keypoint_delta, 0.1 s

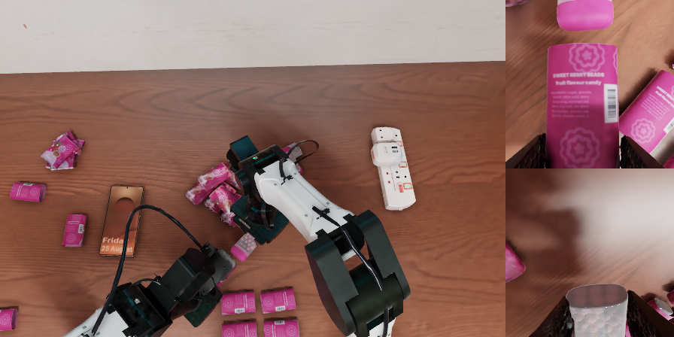R 6 860 241, -13 97 -21, 75 -5 -66, 34. L -86 850 141, 33 88 33, 72 -1 -70, 42. Camera 920, 0 91 42, 100 0 0

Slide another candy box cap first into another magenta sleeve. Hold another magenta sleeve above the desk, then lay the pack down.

R496487497501499504493502509 L500498498495499512500498502
